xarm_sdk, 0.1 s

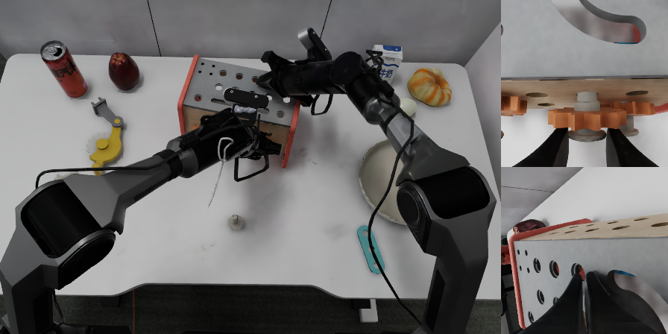R 502 -37 169, 40 64 -65, -19 -64 -74, 0. L 381 -8 121, 41 -14 -90, -21 -98 6, 24. Camera -2 -5 851, 41 -1 -91, 3 -100 3
right.set_servo_cartesian([501.5, -36.7, 168.7, -131.3, -7.7, -25.6])
right.set_gripper_position(0)
left.set_servo_cartesian([380.7, -8.3, 121.0, 176.3, -25.6, -10.8])
left.set_gripper_position(207)

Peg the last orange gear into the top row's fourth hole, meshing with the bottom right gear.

right.set_servo_cartesian([499.7, -39.5, 157.7, -132.9, -6.8, -25.2])
left.set_servo_cartesian([384.5, -9.4, 120.0, 176.0, -26.0, -10.4])
left.set_gripper_position(0)
